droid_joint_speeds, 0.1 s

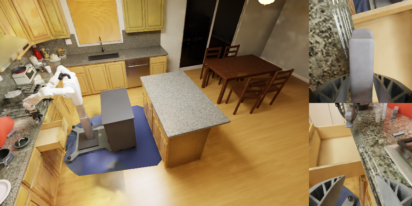R joints 12 -30 -35 -119 73 4 15, 376 34 60, 21 84 -50, 97 -24 0, 47. L joints 127 46 -105 -98 -38 6 -59, 409 327 44, 2 2 -100, -98 21 -1, 27. Camera -608 2021 1444, -22 -74 -64, -96 28 0

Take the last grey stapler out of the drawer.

[0.00, 0.00, 0.00, 0.00, 0.00, 0.00, 0.00, 0.42, 0.46, 0.20, -0.24, 0.56, -0.26, -0.08, -0.08, 0.99]
